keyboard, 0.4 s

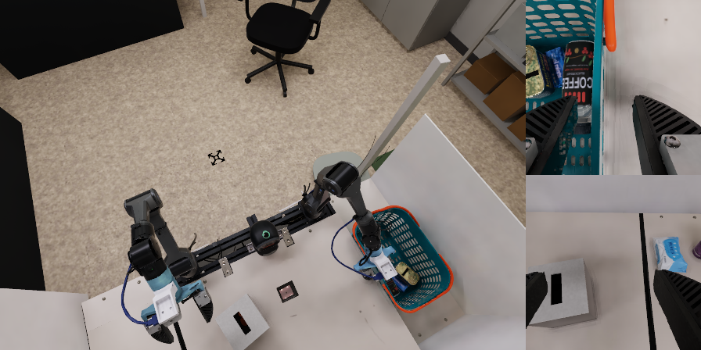R -198 861 -52, 37 62 -69, -89 1 -46, 93. L 441 1169 117, 30 85 -43, -90 11 -42, 47. Camera 1352, 0 91 42, 100 0 0

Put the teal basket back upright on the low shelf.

L> a23 r58 w31
